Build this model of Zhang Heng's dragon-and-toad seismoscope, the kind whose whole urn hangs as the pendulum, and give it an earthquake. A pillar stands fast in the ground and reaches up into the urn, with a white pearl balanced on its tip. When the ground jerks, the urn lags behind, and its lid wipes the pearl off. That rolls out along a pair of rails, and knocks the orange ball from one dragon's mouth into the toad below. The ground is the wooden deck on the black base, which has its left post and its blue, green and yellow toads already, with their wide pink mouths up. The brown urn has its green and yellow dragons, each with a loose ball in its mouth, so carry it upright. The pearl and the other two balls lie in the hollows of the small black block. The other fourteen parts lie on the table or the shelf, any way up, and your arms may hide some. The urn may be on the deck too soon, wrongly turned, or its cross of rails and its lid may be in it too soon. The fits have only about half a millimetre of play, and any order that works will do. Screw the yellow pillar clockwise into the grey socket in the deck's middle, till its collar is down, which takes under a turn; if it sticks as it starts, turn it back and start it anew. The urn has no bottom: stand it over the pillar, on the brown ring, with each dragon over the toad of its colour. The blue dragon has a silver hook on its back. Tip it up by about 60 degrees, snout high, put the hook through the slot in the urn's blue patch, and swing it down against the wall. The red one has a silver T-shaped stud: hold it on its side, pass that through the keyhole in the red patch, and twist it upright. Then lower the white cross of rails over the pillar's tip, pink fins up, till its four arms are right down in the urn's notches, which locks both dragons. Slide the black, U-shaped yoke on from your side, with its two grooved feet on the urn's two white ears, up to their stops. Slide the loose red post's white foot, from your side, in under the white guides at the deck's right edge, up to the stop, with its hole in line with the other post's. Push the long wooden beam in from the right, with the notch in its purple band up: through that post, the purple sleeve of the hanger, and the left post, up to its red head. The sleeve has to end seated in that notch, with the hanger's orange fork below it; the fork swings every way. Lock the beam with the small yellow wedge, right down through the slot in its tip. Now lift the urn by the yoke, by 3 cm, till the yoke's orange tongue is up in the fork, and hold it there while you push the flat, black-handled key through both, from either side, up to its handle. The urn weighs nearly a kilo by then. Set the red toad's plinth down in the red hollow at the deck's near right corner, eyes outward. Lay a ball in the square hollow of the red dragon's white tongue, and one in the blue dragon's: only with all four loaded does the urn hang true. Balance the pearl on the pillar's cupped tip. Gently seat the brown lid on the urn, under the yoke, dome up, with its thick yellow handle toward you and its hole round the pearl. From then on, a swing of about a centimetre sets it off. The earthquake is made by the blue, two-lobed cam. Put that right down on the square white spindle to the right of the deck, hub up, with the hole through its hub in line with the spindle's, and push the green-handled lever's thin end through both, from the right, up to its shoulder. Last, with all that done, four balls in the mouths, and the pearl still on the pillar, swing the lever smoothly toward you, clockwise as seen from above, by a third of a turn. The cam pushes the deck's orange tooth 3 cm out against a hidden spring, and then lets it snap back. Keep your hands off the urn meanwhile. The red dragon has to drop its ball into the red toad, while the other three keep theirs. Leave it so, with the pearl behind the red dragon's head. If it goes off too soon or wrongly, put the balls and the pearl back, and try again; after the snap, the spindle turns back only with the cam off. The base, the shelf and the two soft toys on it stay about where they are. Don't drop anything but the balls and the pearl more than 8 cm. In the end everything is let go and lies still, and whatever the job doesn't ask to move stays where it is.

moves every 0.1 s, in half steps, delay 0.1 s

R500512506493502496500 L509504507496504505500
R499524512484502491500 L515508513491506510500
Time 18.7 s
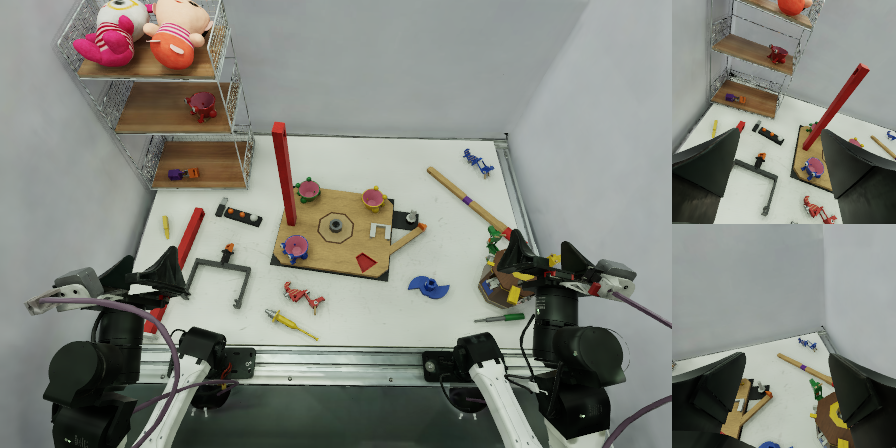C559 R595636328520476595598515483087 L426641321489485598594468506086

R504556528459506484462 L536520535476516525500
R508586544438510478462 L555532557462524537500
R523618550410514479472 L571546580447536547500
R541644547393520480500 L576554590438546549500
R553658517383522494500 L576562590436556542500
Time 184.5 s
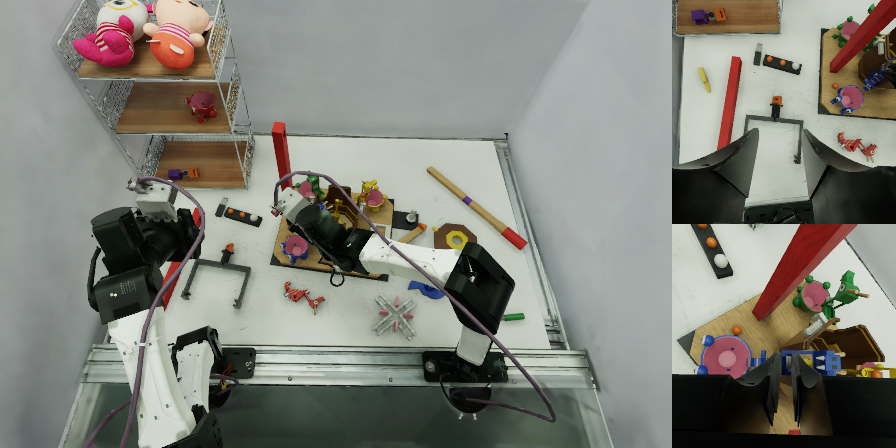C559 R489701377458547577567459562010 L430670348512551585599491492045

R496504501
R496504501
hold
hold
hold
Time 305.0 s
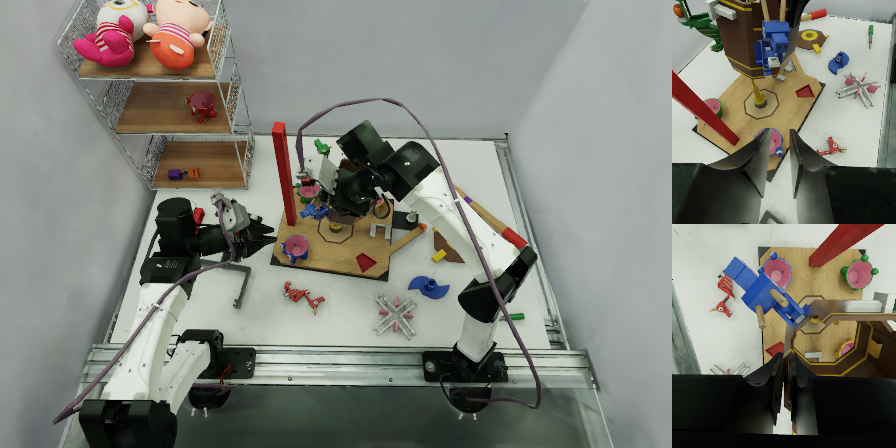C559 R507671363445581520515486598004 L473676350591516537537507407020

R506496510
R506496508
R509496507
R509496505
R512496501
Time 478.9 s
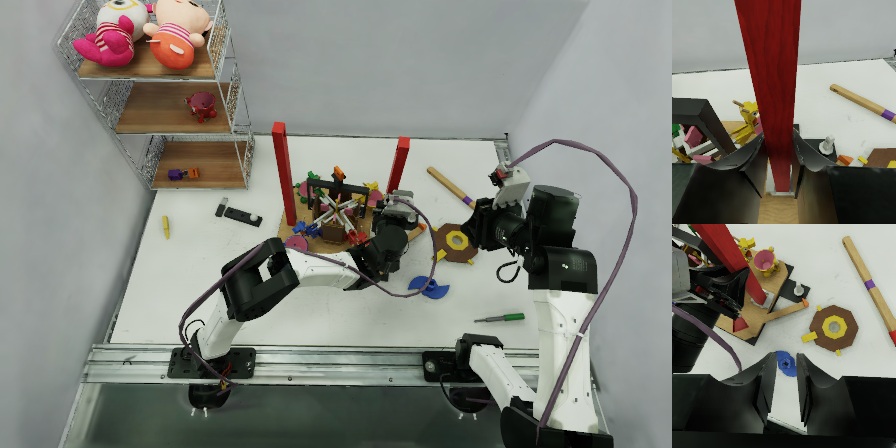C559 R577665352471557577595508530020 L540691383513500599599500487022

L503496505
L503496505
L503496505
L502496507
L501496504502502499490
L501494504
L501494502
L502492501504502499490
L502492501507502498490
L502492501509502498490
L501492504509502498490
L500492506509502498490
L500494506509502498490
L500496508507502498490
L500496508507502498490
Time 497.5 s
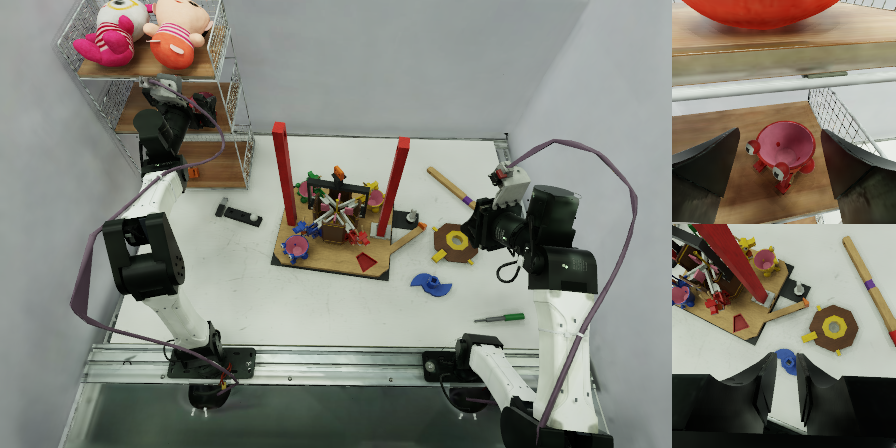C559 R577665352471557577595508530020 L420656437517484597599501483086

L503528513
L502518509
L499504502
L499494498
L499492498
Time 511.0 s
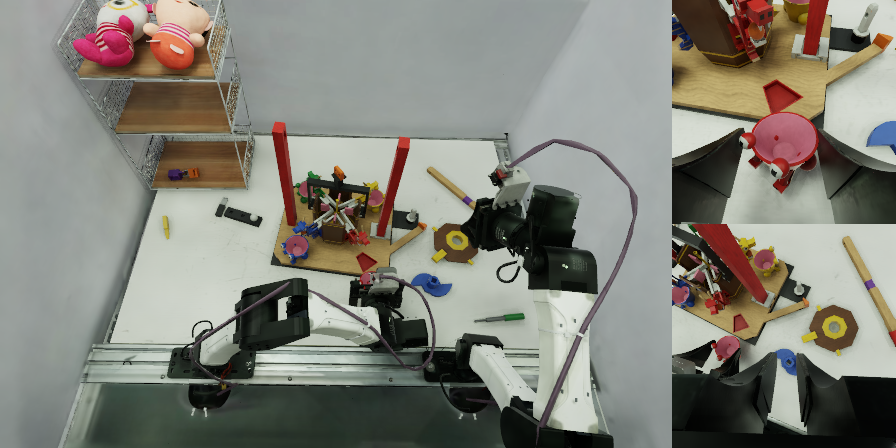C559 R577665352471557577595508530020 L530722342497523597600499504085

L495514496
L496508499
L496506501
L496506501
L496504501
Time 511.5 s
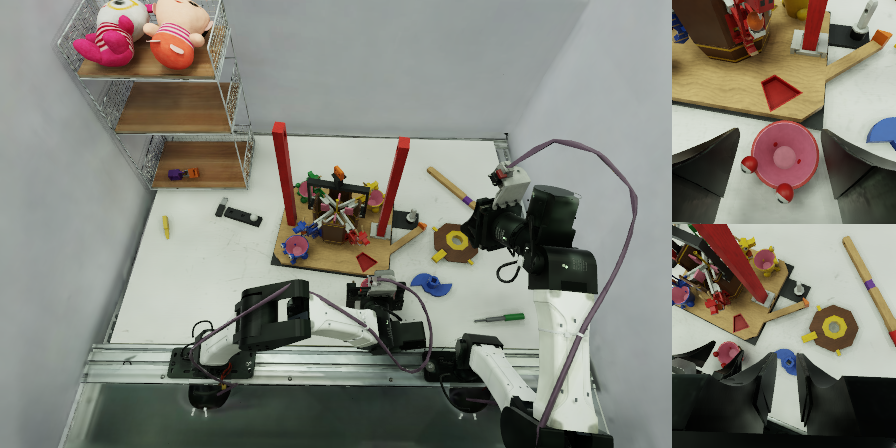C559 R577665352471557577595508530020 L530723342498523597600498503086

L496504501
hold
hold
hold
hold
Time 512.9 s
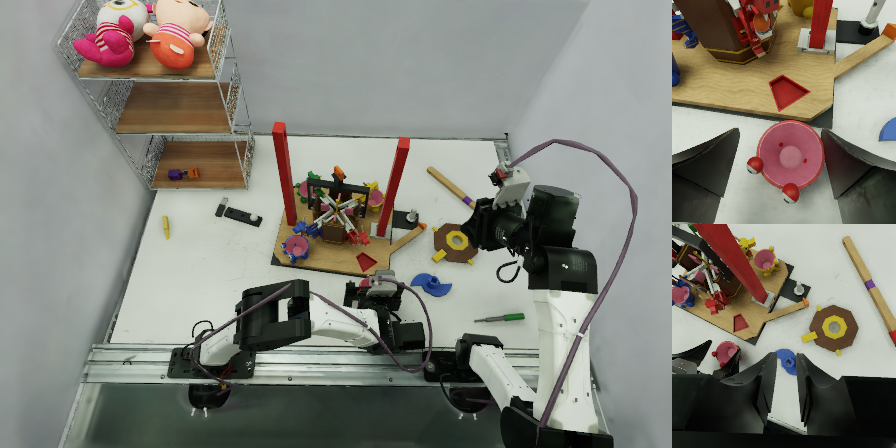C559 R577665352471557577595508530020 L528722341495523597600506503086

L497368489495502495500
R494506498493504504500 L471356498488504492500
R490512499487508511500 L448358508479506494500
R468534497467520522540 L406380515471512500500
R446550493448528529540 L375404523465516507500
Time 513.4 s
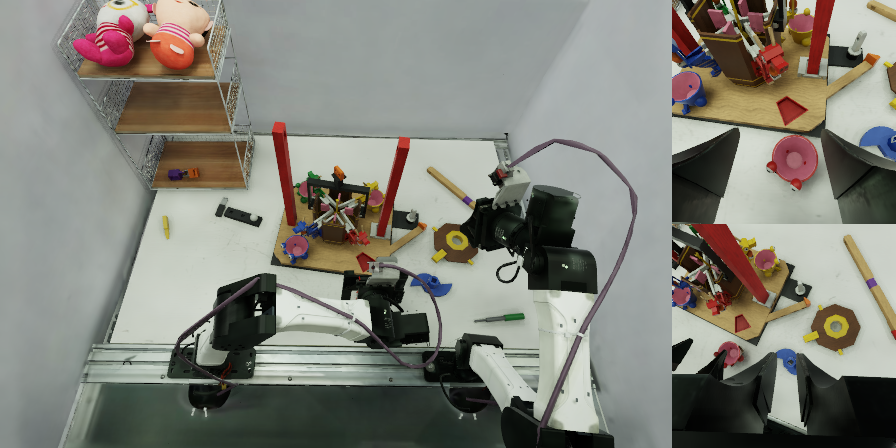C559 R575666352470558576595512528030 L523699341499527596600504500086

R416576487429540532540 L356436526462524510500
R405588482415550528527 L363452522462532508500
R399594467417562516523 L373472522459536507500
R401590460420572502512 L386482528457538506500
R405586446435578486500 L395484541451534503460
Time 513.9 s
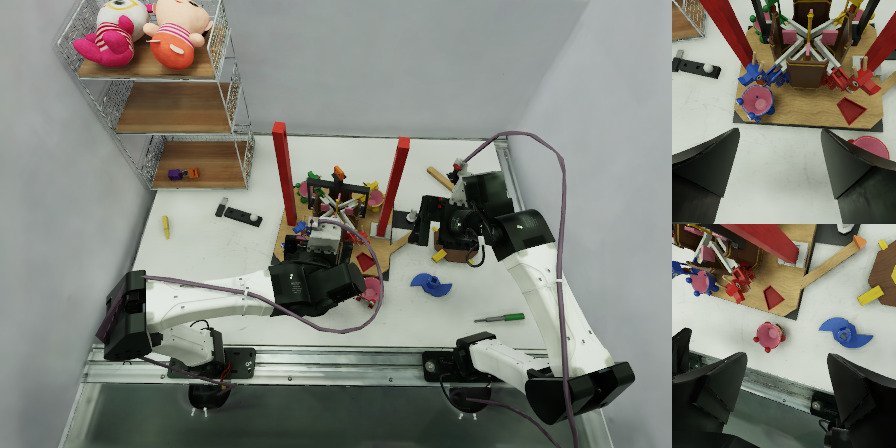C559 R553684349471585544595532500084 L490688348504547588599509491086

R409582441447582473500 L400488545448534500460
R418584435470584460500 L401476534452538493460
R426584431486584453500 L401458518459544484482
R436580432512576451500 L410422495477550473487
R443572438532566453500 L416396481493554465500
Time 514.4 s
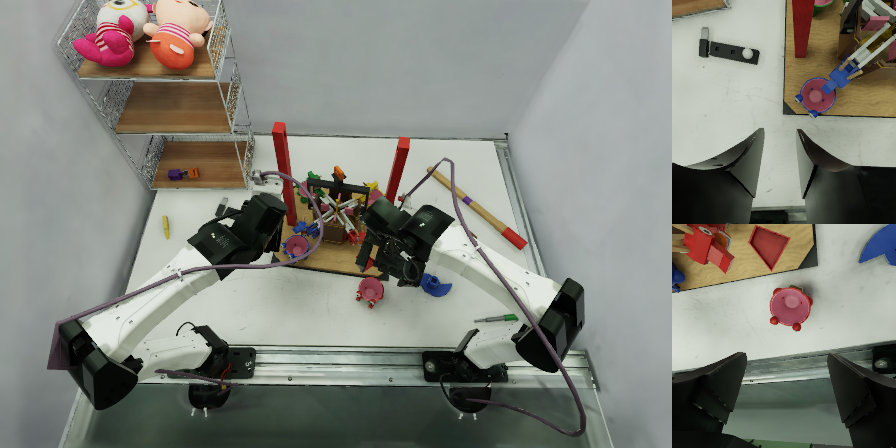C559 R530702333502597526592508462084 L460686359506570571599505487030

R464564459540548461500 L429386465512552466500
R483556479542534470500 L441384458523546469500
R511538505533526480500 L470402460527540477500
R531526521523518484500 L492416469526534482500
R538516521515512485500 L520440481520532487500
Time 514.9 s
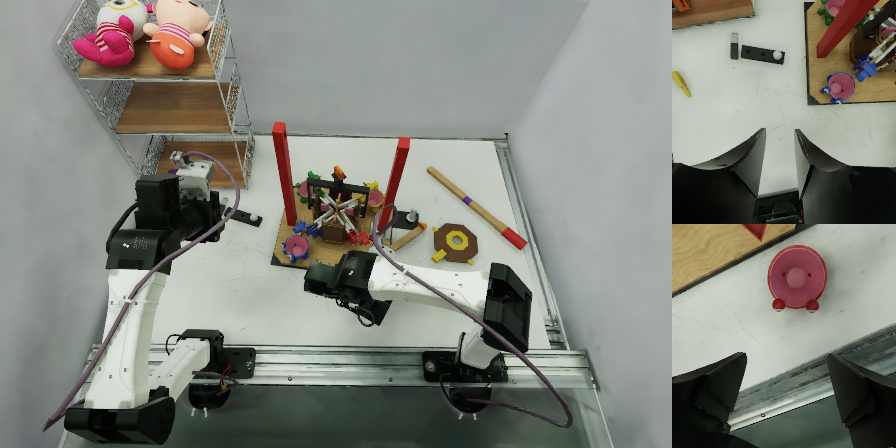C559 R521714325521590538585503448084 L439671355520564575598493480030

R535508516511506484500 L532454490515528490500
R530504511508504486500 L531460494515522490500
R530502511508502486500 L526460497515516492500
R531502509508502486500 L523458500515514492500
R531504509506502485500 L521460500515512492500
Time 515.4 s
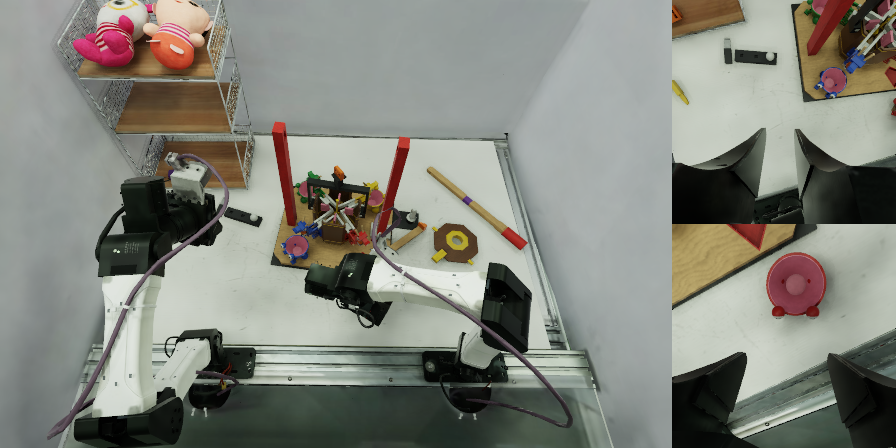C559 R521714326521589540584504446084 L441670353526563573596492472030

R527502506506502487500 L518462501515510492500
R524502503503502488500 L515472500510508493500
R518500501501500490500 L510482503508504494500
R513502499500500494500 L507490506
R505500497 L503496505
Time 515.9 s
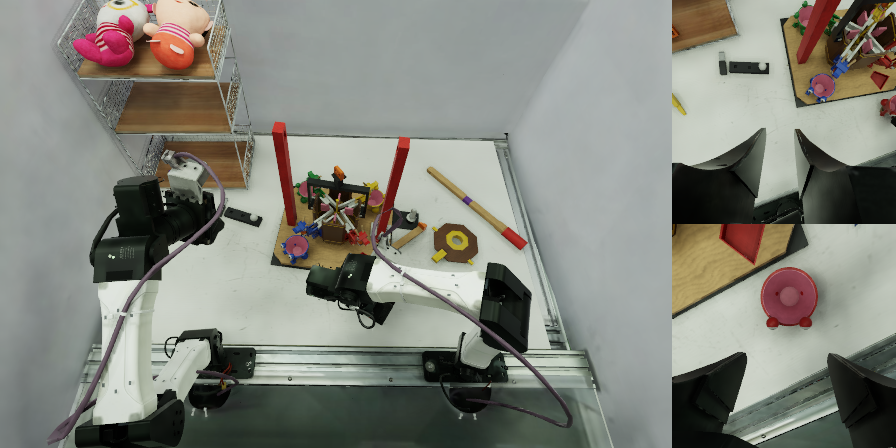C559 R525715327526587542584501446084 L444666353532558575594490467030

L500498506
hold
hold
hold
L500504500
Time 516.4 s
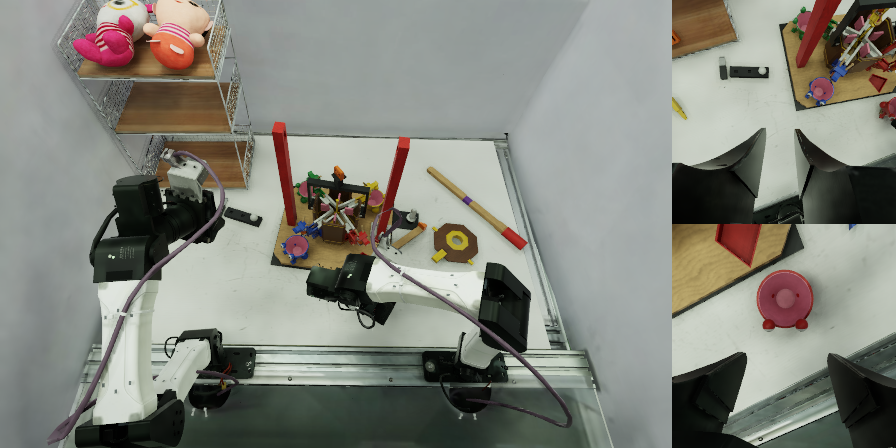C559 R525715327527587542584500446084 L444665354532556576594491467030

L501506498
L499506498
L498506499
L498506499
L499506498
R495504503 L498506499
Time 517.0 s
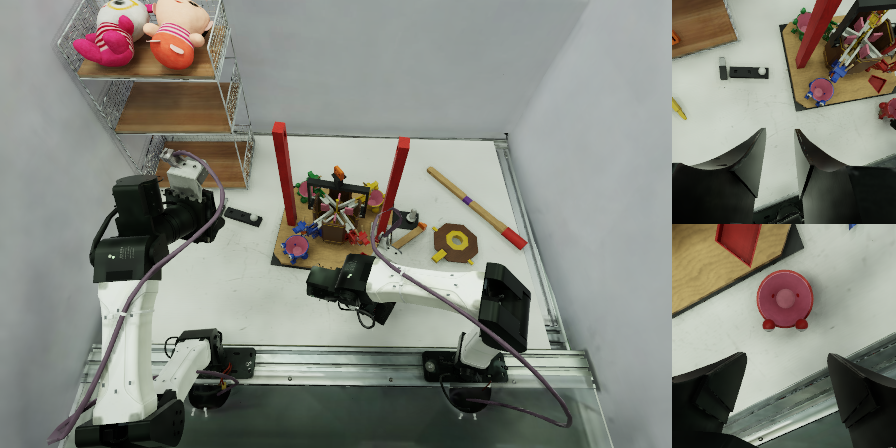C559 R525715327527587542584500446084 L444665354532556576594490467030

R494508507501498502500 L496506499
R496522513 L498506499
R496536522 L498506499
R505548526 L500504500
R508552531 L500504500
R510548530
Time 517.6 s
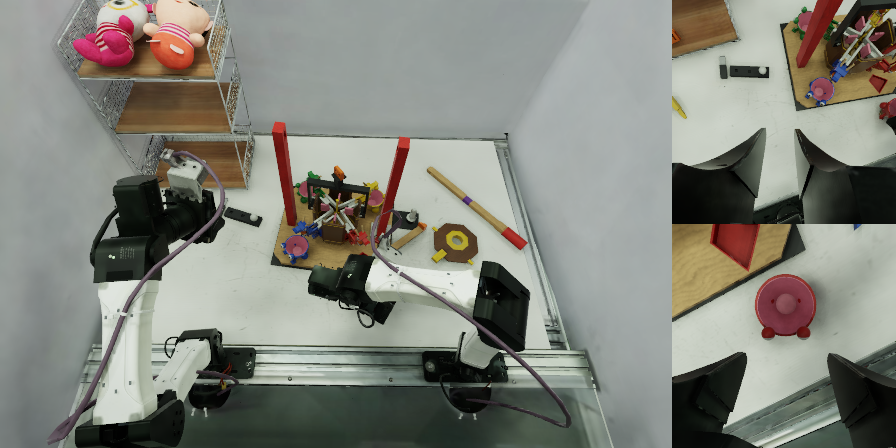C559 R527721329528587541583500445084 L444665354532556576594490468030

R507540527502494501500
R500528521502494501500
R498518516
R499510512
R501508511
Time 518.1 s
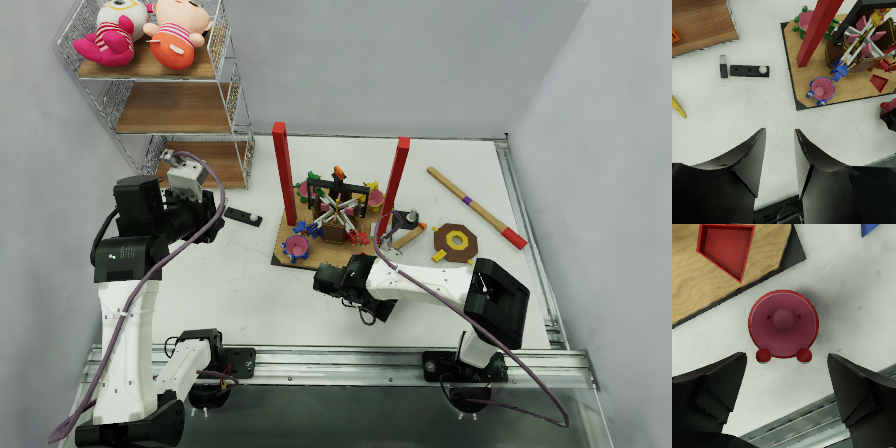C559 R528726331527587541584499446084 L443666354532557576594490468030

R501504511
R501504511
R502504509
R502504509
R502502507
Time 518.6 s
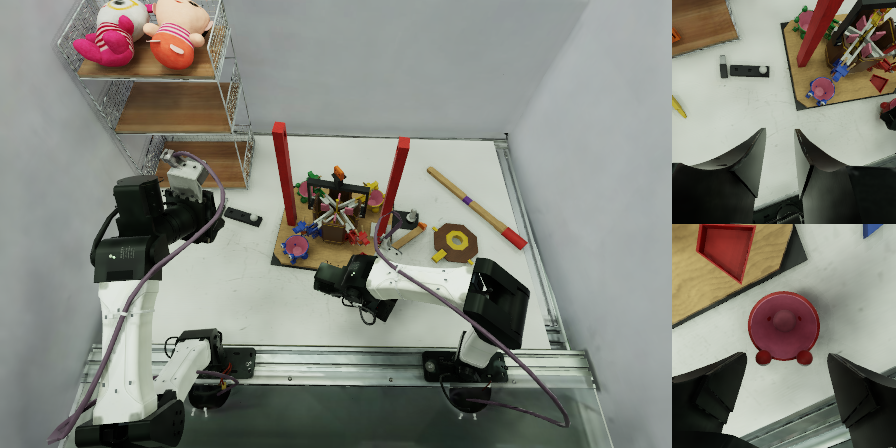C559 R528726332527587542584499446084 L443666354532557576594490468030

R500500506
R501500504
hold
hold
hold
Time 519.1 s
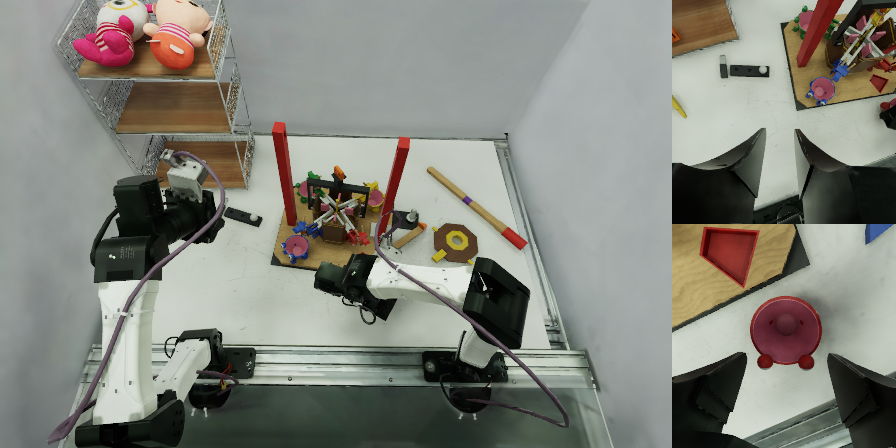C559 R528726333527586543585500447084 L443666354532557576594490468030

R501500498500502500460
R501500498500502500460
R501500498500502500460
R500500500500502500460
R498500499499500502460
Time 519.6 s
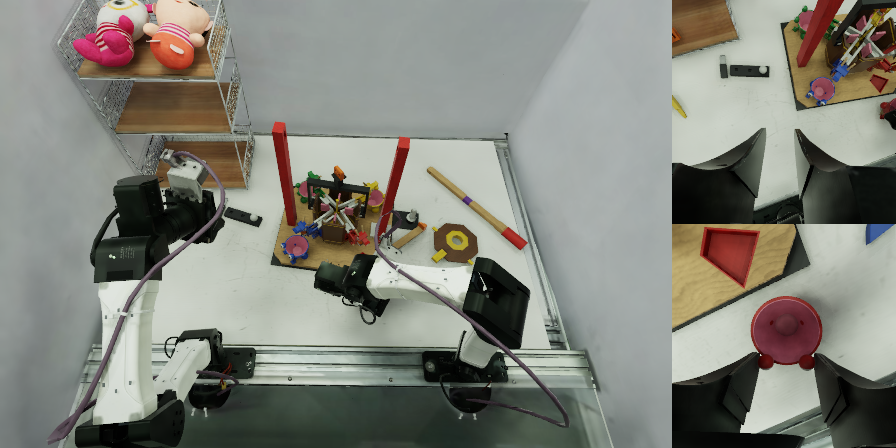C559 R528726333527586543585500447056 L443666354532557576594490468030

R498500499500500500460
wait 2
R501498498
R503496497
R505482495499500498490
R510468494
R507446496
R501422498
R493418502
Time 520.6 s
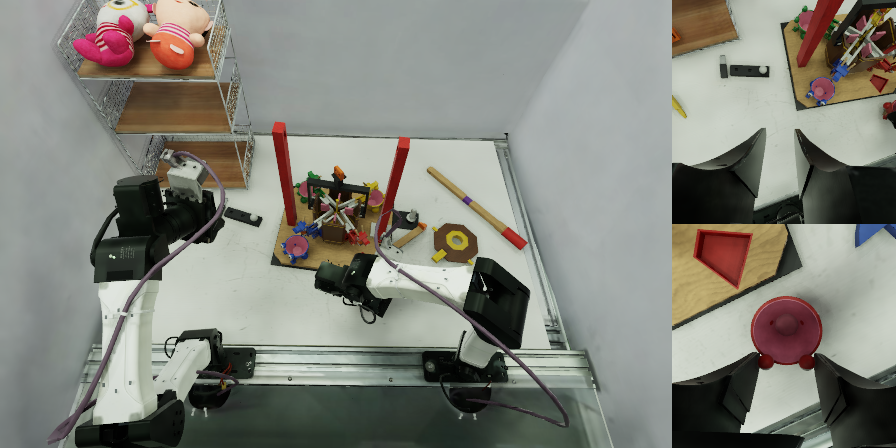C559 R529723332529586542585497447056 L443666354532557576594490468030

R493424502502500507490
R502446499
R505462497
R504470499
R500472500
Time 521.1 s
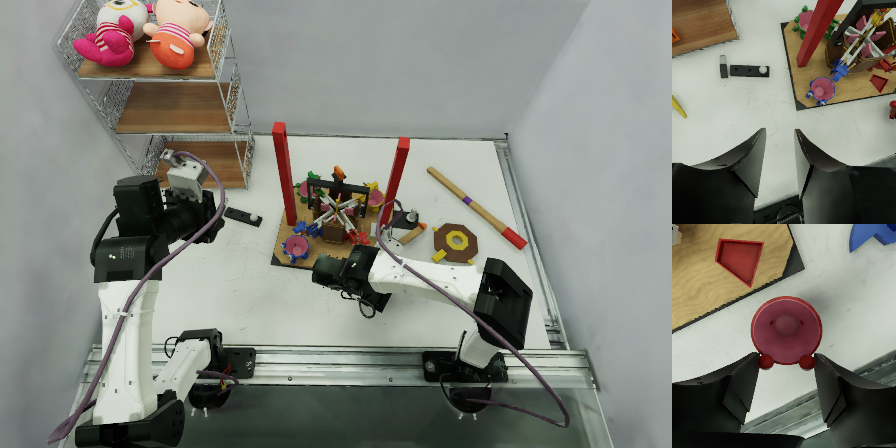C559 R528717333529586542585497447056 L443666354532557576594490468030

R498472499502500507490
R498472501502500507490
R498474501502500507490
R498482501
R500494500
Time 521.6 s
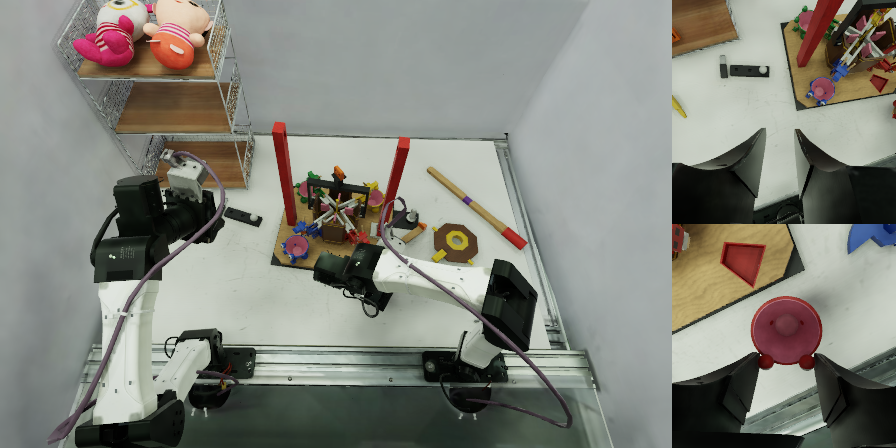C559 R528714333526586543585501447056 L443666354531557576594490468030

hold
R498504499
R498504499
R498504499
R498504499
R498504499
R498504499
R498504499
R498504499
R498504499
R499504498494492498490
R499504498490484499490
R505502497481460501490
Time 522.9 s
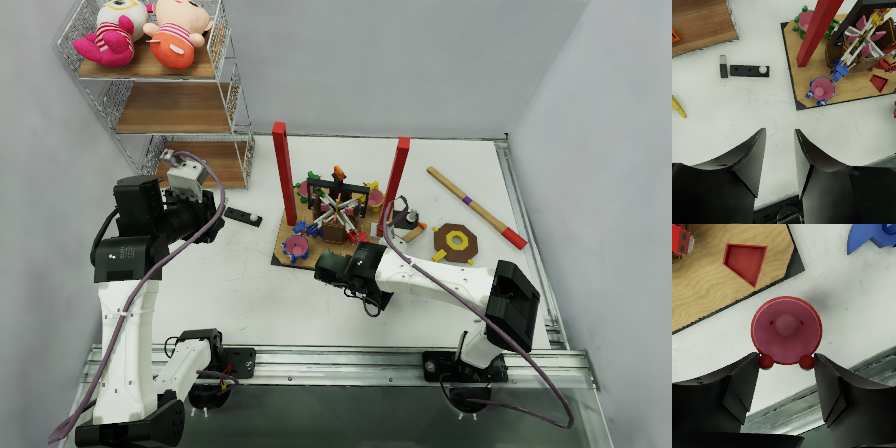C559 R529713333527587542586499448056 L443666354532557576594490468030

R511502499474440505490
R522496502474418511490
R530488504477402516490
R528482512487386517490
R522482519498378520490
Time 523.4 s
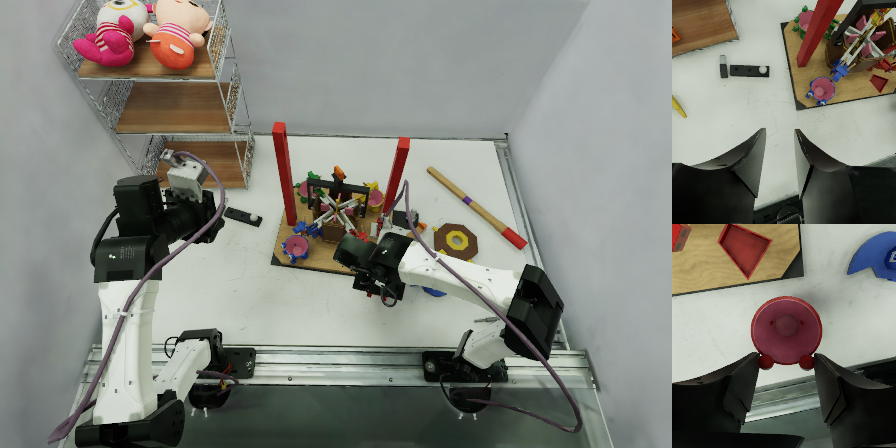C559 R536712334509593535599496485056 L443666354532557576594490468030

R509492534514374518490
R501498548526374518490
R488514559533392516490
R478526562535408514490
R471530550528436512490
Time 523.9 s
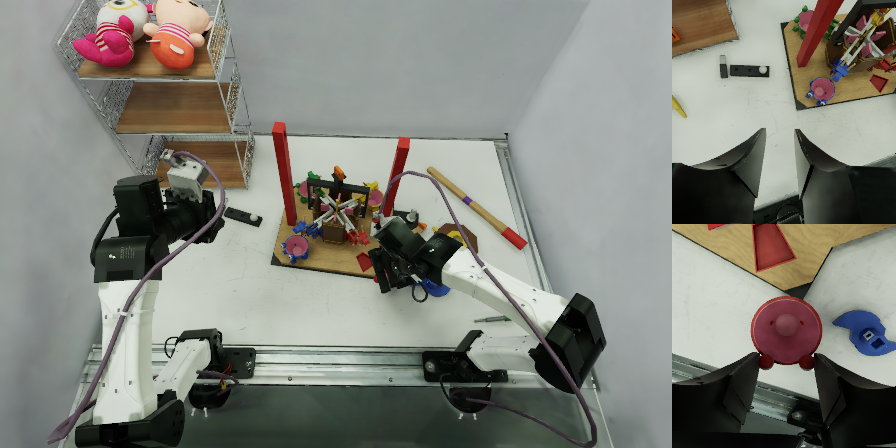C559 R543715341482591537590500544056 L443666354532557576594490468030

R471526537521456512490
R467508528517472513490
R469500522513482514490
R473498515509490513490
R478498512507492512490
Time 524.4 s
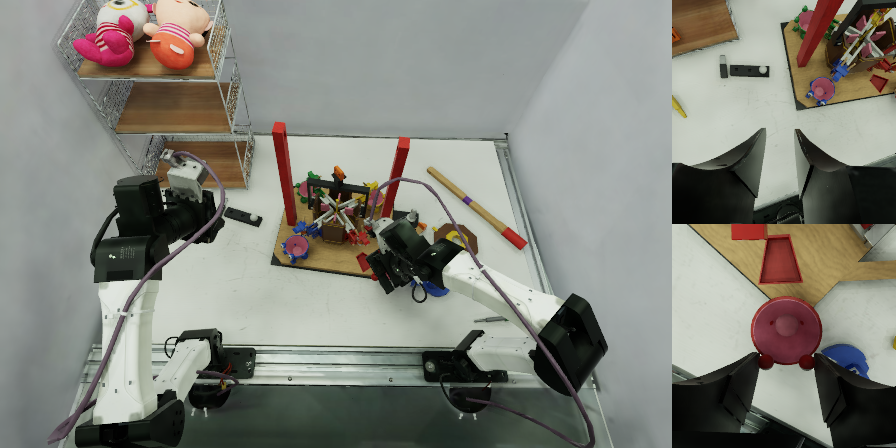C559 R542718344475588539582497558056 L443666354532557576594490468030

R478500511506494510490
R481500509506494510490
R481500509506496510490
R486500506504498507490
R490498506503498505490
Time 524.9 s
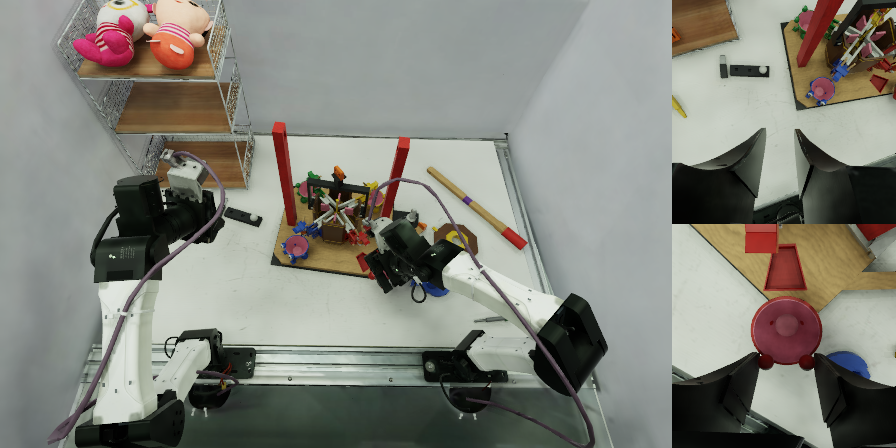C559 R540718345471587540580499560056 L443666354532557576594490468030

R493496504
R498496501
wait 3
R499498502
R497498503
R492500512502500501490
R486500519
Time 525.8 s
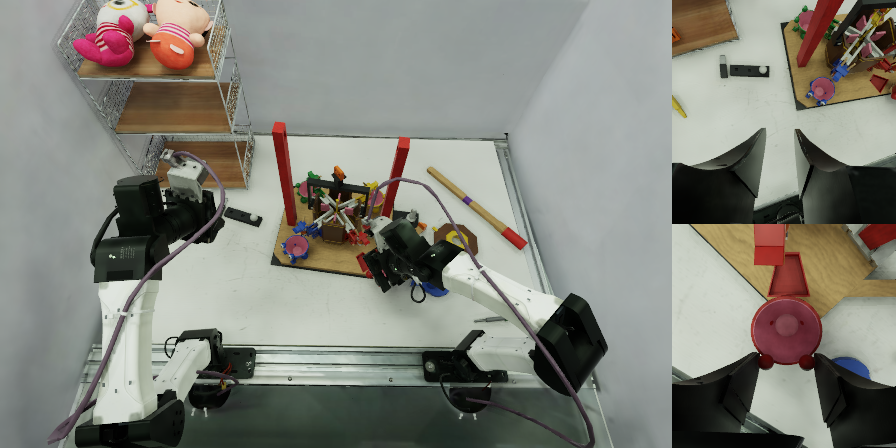C559 R539718345470586540580500560056 L443666354531557576594490468030

R479498529
R473496536
R469490543507502504490
R469486543507502506490
R475486537507502506490
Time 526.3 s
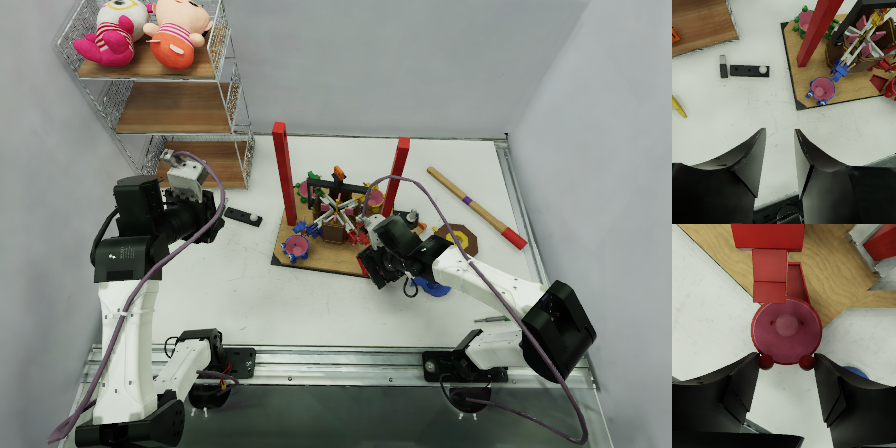C559 R536721349471587540580499560056 L443666354532557576594490468030

R478486533507502506490
R479488529507502504490
R479490529505500504490
R482488526505500504490
R482490526
